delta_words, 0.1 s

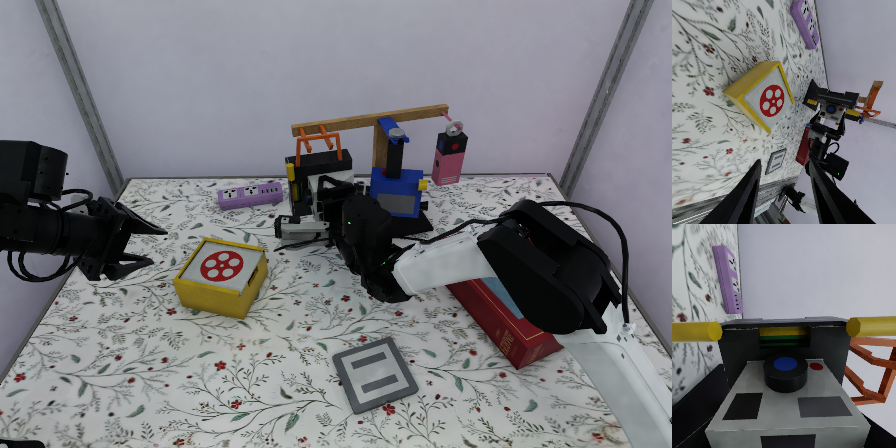R -28 491 656, -36 -1 93, 1 -100 -1, 70. L -287 448 475, 53 67 52, 46 -74 49, 49. Camera 647, -1 65 76, 100 1 0

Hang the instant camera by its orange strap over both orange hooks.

R left 2 up 2 near 1 ccw 1 tipright 1 close 14 L right 0 tipaway 0 open 1
